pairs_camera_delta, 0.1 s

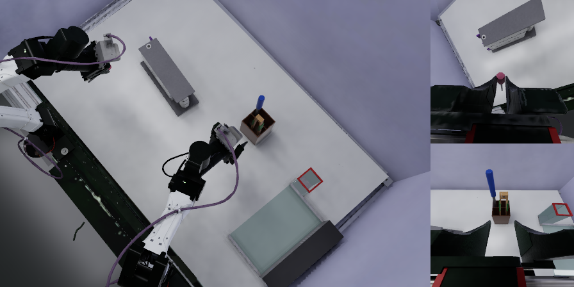R 69 -23 1189, 72 -58 38, 67 72 -17, 55. L -327 -229 1198, 60 -11 79, 27 96 -6, 19. Camera 1356, 0 -23 -97

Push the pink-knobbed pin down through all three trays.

R: position x=+0 y=+0 z=+0 rotation rx=-0.1 ry=+0.0 rz=+0.0 grip=+1 | L: position x=+18 y=-32 z=-36 rotation rx=+4.4 ry=+14.8 rz=-10.3 grip=-19
